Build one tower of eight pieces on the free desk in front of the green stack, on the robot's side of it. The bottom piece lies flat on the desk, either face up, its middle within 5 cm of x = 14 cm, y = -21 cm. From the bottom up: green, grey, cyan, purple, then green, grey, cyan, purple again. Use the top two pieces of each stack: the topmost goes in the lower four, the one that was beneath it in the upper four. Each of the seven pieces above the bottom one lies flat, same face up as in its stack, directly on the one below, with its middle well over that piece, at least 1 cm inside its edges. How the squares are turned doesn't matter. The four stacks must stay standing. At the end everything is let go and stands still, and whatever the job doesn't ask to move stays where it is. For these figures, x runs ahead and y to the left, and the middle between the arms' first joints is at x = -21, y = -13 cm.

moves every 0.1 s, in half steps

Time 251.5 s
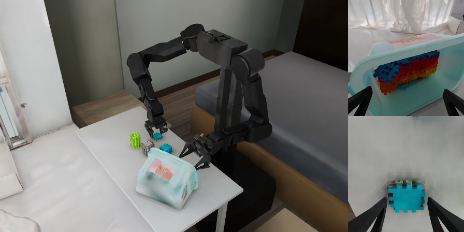C534 R468764592500600501418501443062e438675652 L506733503422533447445502583099e610733566

R508448474
R512428453
R513410410492494502500
R526408383490488500500
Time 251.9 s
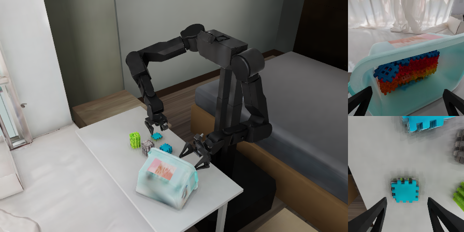C534 R471754586501600503418503443062e438671647 L506733503422533447445502583099e610733566

R527426366492488502500
R513444366495494504500
R497470365496496502500
R489488362496496502500
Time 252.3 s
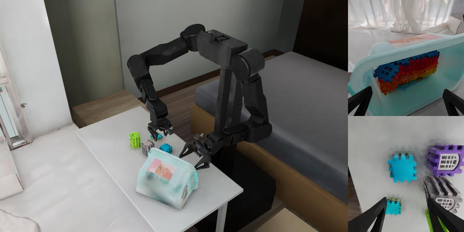C534 R475748563502600502424503436062e443668627 L506733503422533447445502583099e610733566

R476512385497500505500
R470526405495502504500
R470530441
R475534466502506504500
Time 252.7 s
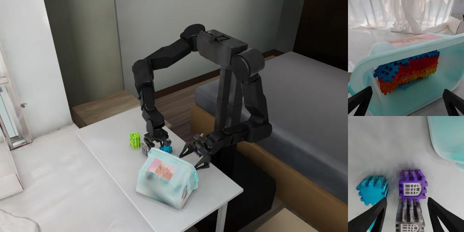C534 R471752547501600499424500435062e451669614 L506733503422533447445502583099e610733566

R493534486
R502526487
R507514490
R506510492
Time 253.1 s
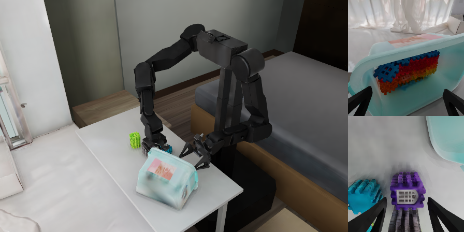C534 R469757546501600500423500436062e454671612 L506733503422533447445502583099e610733566

R509506494
R510502492
R511498491
R510498492
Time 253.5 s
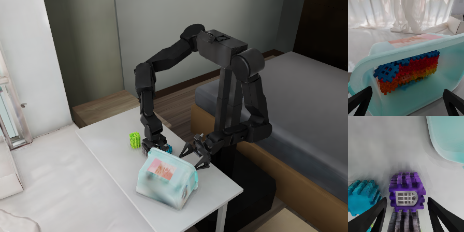C534 R469758546501600500423500436062e454671611 L506733503422533447445502583099e610733566

R510498492
R510498492
R509498494
R504498498
